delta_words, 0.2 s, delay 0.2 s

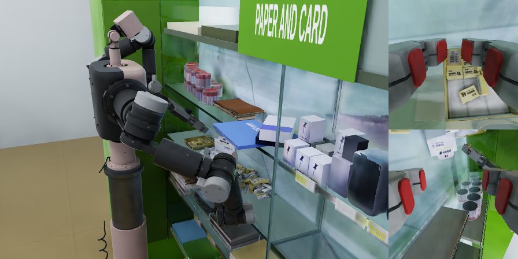R 115 633 1421, 6 -13 99, -98 -18 3, 106. L 60 667 1834, 72 62 30, 30 11 -95, 25. Camera 744, 0 34 94, 100 0 0

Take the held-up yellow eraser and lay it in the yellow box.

R up 6 away 2 tipaway 2 cw 1 tipleft 9 close 1 L up 1 away 2 tipaway 0 close 1
